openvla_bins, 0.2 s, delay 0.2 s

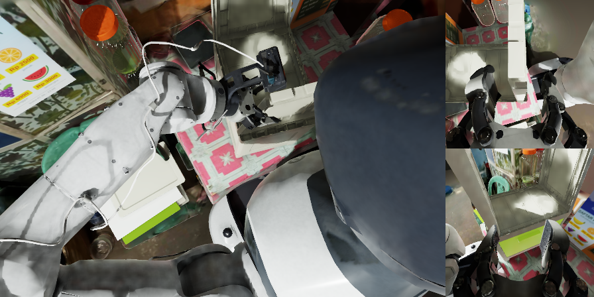R 349 -200 664, -97 -11 20, 15 -97 18, 69. L 103 -98 578, 79 -7 60, 23 95 -19, 69. Camera 1072, 0 -19 -98

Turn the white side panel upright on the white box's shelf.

128 128 128 128 128 128 148 107 132 122 129 127 128 167
